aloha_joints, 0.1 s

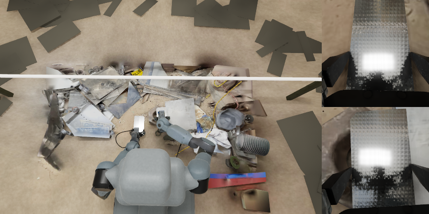R joints -35 69 -39 79 84 -25 55, 467 -43 68, 42 3 -91, 7 -100 0, 97. L joints 80 -72 -5 -82 -28 16 -22, 364 177 5, 64 -1 -77, -1 -100 0, 97. Camera 62 -46 1572, 32 1 -95, 1 -100 -1
[1.393, -1.259, -0.088, -1.438, -0.494, 0.274, -0.380, 0.96, -0.613, 1.207, -0.678, 1.372, 1.467, -0.435, 0.954, 0.95]

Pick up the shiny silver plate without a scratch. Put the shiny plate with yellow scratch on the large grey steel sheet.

[1.437, -1.232, -0.110, -1.581, -0.509, 0.346, -0.421, 0.55, -0.597, 1.156, -0.664, 1.460, 1.494, -0.493, 0.966, 0.55]
